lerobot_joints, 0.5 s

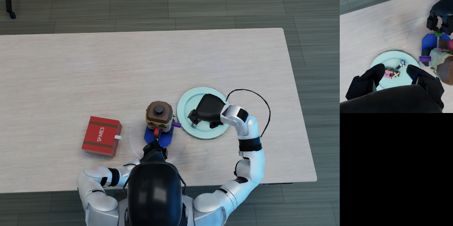R joints -57 -64 16 16 -2 -47 55, 287 -156 241, -10 0 -100, 23 97 -2, 37, tips -10 59 131, -12 103 130, -47 40 57. L joints -49 32 -104 14 94 51 19, 259 18 34, 83 1 -56, 2 -100 0, 0, tips 0 81 118, -1 86 123, 45 46 56. Camera 28 -32 1064, 34 -1 -94, -1 -100 1
{"right_j1.pos": -56.9, "right_j2.pos": -63.5, "right_j3.pos": 15.5, "right_j4.pos": 15.6, "right_j5.pos": -2.4, "right_j6.pos": -46.6, "right_j7.pos": 55.0, "right_grip.pos": 38, "right_thumb_x.pos": -10.1, "right_thumb_y.pos": 59.2, "right_thumb_z.pos": 131.1, "right_index_x.pos": -11.8, "right_index_y.pos": 103.3, "right_index_z.pos": 129.8, "right_middle_x.pos": -47.2, "right_middle_y.pos": 40.4, "right_middle_z.pos": 57.1, "left_j1.pos": -49.1, "left_j2.pos": 31.7, "left_j3.pos": -104.0, "left_j4.pos": 14.2, "left_j5.pos": 94.5, "left_j6.pos": 51.1, "left_j7.pos": 19.2, "left_grip.pos": 0, "left_thumb_x.pos": 0.0, "left_thumb_y.pos": 81.0, "left_thumb_z.pos": 118.5, "left_index_x.pos": -1.0, "left_index_y.pos": 86.5, "left_index_z.pos": 123.3, "left_middle_x.pos": 45.0, "left_middle_y.pos": 46.3, "left_middle_z.pos": 56.4}

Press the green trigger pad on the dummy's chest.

{"right_j1.pos": -56.9, "right_j2.pos": -63.5, "right_j3.pos": 15.5, "right_j4.pos": 15.6, "right_j5.pos": -2.4, "right_j6.pos": -46.6, "right_j7.pos": 55.0, "right_grip.pos": 45, "right_thumb_x.pos": -10.0, "right_thumb_y.pos": 60.0, "right_thumb_z.pos": 131.0, "right_index_x.pos": -11.6, "right_index_y.pos": 102.5, "right_index_z.pos": 129.6, "right_middle_x.pos": -47.2, "right_middle_y.pos": 40.4, "right_middle_z.pos": 57.1, "left_j1.pos": -49.3, "left_j2.pos": 29.4, "left_j3.pos": -107.2, "left_j4.pos": 18.0, "left_j5.pos": 90.5, "left_j6.pos": 53.8, "left_j7.pos": 21.5, "left_grip.pos": 0, "left_thumb_x.pos": 0.0, "left_thumb_y.pos": 81.1, "left_thumb_z.pos": 118.5, "left_index_x.pos": -0.9, "left_index_y.pos": 86.6, "left_index_z.pos": 123.4, "left_middle_x.pos": 45.0, "left_middle_y.pos": 46.3, "left_middle_z.pos": 56.4}
